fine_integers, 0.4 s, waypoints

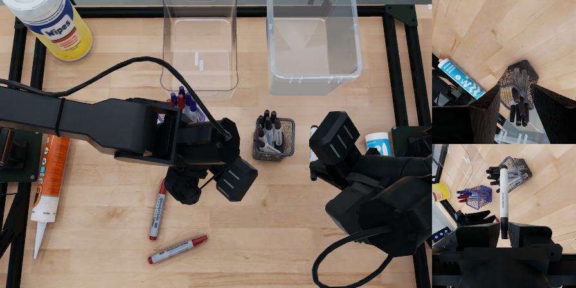R -72 -152 260, 23 49 -84, -60 -61 -52, 12. L -38 -19 155, 1 -55 -83, 64 64 -42, 33. Camera -147 8 773, 22 0 -98, -1 -100 0
-7237,-15160,26030,-24001,9104,-520,1233,-3767,-1936,15487,9631,26558,-7922,3266

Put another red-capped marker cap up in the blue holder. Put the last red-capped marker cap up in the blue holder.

-588,-14462,28754,-18204,17365,3523,0,-6420,7290,9447,6840,32763,-3321,3392
